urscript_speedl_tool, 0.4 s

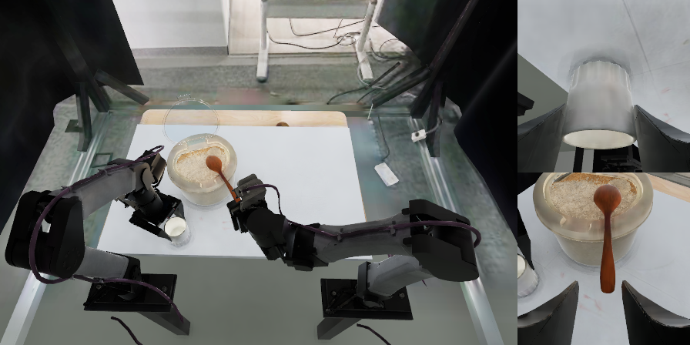R -60 702 383, -52 19 83, 85 0 53, 41. L -250 835 369, 11 99 -8, 47 2 88, 63. Camera 883, -1 83 56, 100 1 0

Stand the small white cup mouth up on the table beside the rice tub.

speedl(in_tool([-0.012, 0.001, 0.050, 0.00, -0.02, -0.01]), a=5) # right
rq_move(177) # right
speedl(in_tool([0.000, 0.002, -0.001, 0.00, 0.00, -0.01]), a=5) # left
rq_move(32) # left
